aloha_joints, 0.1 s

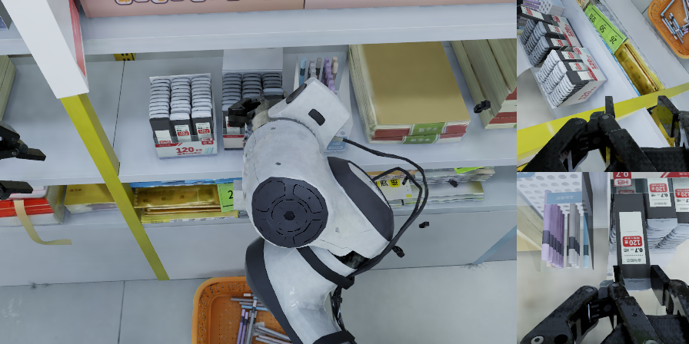R joints -12 -41 43 -131 -11 148 45, 467 -17 170, 85 -3 -53, 4 100 1, 32. L joints 0 -50 16 -126 -27 93 -40, 327 315 210, 34 -56 -75, -61 48 -63, 46. Camera -3 33 718, 52 -3 -85, -6 -100 0
[-0.009, -0.874, 0.271, -2.204, -0.470, 1.620, -0.703, 0.52, -0.201, -0.711, 0.758, -2.286, -0.200, 2.581, 0.780, 0.36]

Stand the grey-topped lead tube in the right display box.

[-0.009, -0.874, 0.271, -2.204, -0.470, 1.620, -0.703, 0.52, -0.219, -0.712, 0.779, -2.305, -0.209, 2.611, 0.800, 0.00]
